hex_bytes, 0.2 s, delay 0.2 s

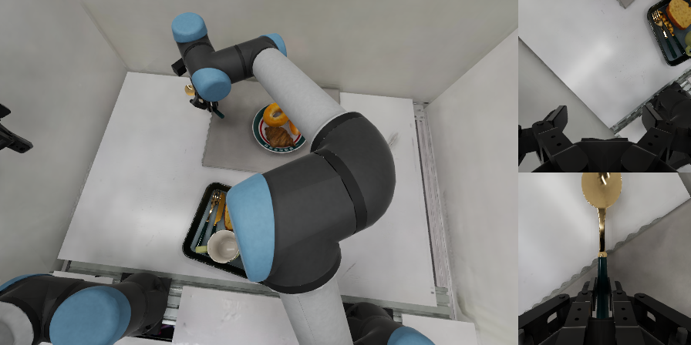R -156 681 483, 0 100 -1, 69 0 73, 13. L -415 358 206, 1 100 -2, 68 -1 -74, 85. Camera 765, 0 94 34, 100 0 0

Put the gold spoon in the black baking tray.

7FB801804800800800FF5800800800800800800002
